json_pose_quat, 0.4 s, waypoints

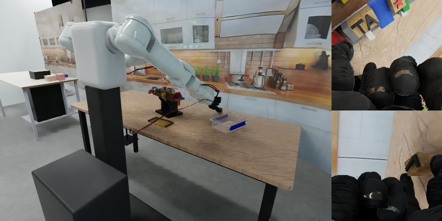R 694 -320 46, 44 -60 -67, -81 -59 0, 37, tips -13 -125 195, -15 -175 194, 6 -121 124, 17 -127 123, 27 -118 106. L 466 -66 253, 3 5 -100, 97 -24 2, 34, tips -9 115 197, -14 161 201, 3 115 136, 20 117 137, 34 114 113. Camera -528 -766 485, 75 57 -34, 60 -80 0
{"right": {"position": [0.694, -0.320, 0.046], "rotation": [0.185, 0.813, -0.416, 0.364], "gripper": 0.037, "thumb": [-0.013, -0.125, 0.195], "index": [-0.015, -0.175, 0.194], "middle": [0.006, -0.121, 0.124], "ring": [0.017, -0.127, 0.123], "little": [0.027, -0.118, 0.106]}, "left": {"position": [0.466, -0.066, 0.253], "rotation": [0.009, -0.788, -0.615, -0.027], "gripper": 0.034, "thumb": [-0.009, 0.115, 0.197], "index": [-0.014, 0.161, 0.201], "middle": [0.003, 0.115, 0.136], "ring": [0.020, 0.117, 0.137], "little": [0.034, 0.114, 0.113]}}

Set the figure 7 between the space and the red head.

{"right": {"position": [0.695, -0.323, 0.043], "rotation": [0.188, 0.814, -0.413, 0.363], "gripper": 0.029, "thumb": [-0.010, -0.128, 0.194], "index": [-0.012, -0.171, 0.193], "middle": [0.006, -0.121, 0.123]}, "left": {"rotation": [0.008, -0.789, -0.614, -0.026], "gripper": 0.036, "thumb": [-0.008, 0.115, 0.197], "little": [0.033, 0.114, 0.113]}}
